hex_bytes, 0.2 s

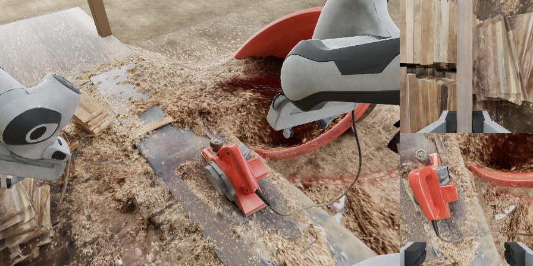R 231 419 413, 0 100 0, 95 0 30, 76. L -465 484 322, -64 65 -42, 55 76 33, 12. Camera 725, -2 72 69, 100 3 0

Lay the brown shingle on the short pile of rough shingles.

8008008008008008000047FD80983F7FF7F87F5FFF
